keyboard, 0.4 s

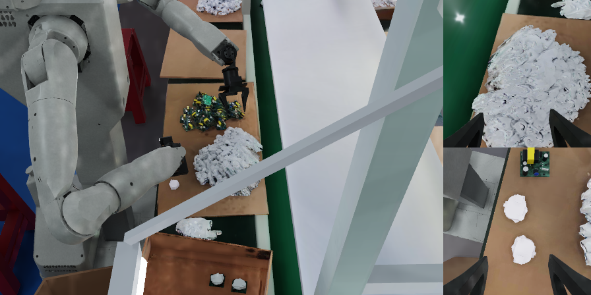R -178 1304 1136, -13 88 45, 97 1 26, 57. L 53 1223 1370, 14 61 -78, -98 0 -17, 62. Camera 1386, 0 72 69, 100 0 0

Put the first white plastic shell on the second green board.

R> a8 f9 w20 k1 q1
